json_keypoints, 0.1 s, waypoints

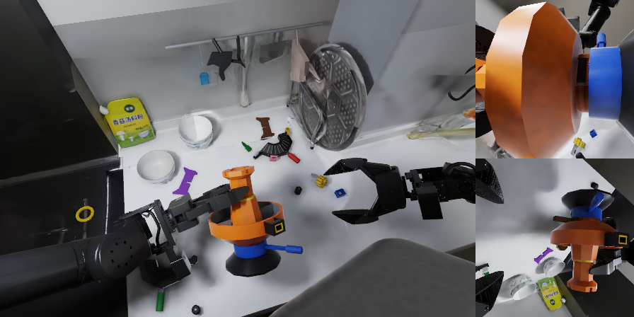R 366 -198 191, 36 78 -51, 77 6 63, 92. L 410 -3 240, 13 -99 9, 63 1 -78, 46. Camera 143 81 766, 54 -15 -83, -26 -97 0
{"right": {"points": [322.4, -291.7, 252.5, 322.0, -201.4, 155.5, 409.0, -194.8, 226.4]}, "left": {"points": [394.0, 115.9, 229.0, 430.4, -2.2, 214.5, 388.9, -2.9, 265.7]}}

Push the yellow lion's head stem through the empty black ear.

{"right": {"points": [321.5, -291.0, 253.2, 321.4, -201.1, 155.9, 408.2, -194.3, 227.0]}, "left": {"points": [404.7, 108.9, 225.6, 416.7, -10.3, 237.4, 399.9, -9.3, 248.2]}}
